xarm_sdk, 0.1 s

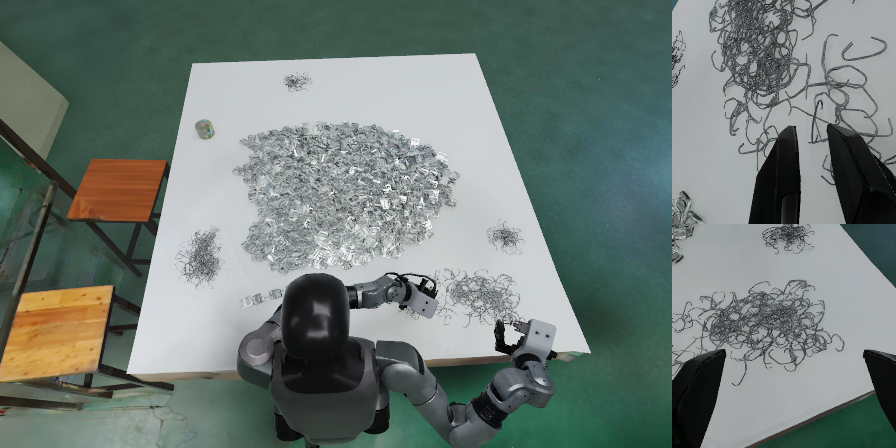R 81 -442 167, 78 -25 -58, -34 -94 -4, 82. L 199 -282 45, 5 -77 -63, -73 40 -55, 18. Camera -121 -19 1038, 49 -1 -87, -2 -100 0
right.set_servo_cartesian([81.2, -442.4, 167.4, -175.7, -54.7, -23.4])
right.set_gripper_position(850)
left.set_servo_cartesian([199.1, -282.1, 45.0, -138.9, -33.2, -144.5])
left.set_gripper_position(183)

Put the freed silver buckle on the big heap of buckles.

right.set_servo_cartesian([81.2, -442.3, 167.3, -175.7, -54.7, -23.4])
left.set_servo_cartesian([202.7, -252.2, 69.0, -138.9, -33.6, -143.7])
left.set_gripper_position(187)
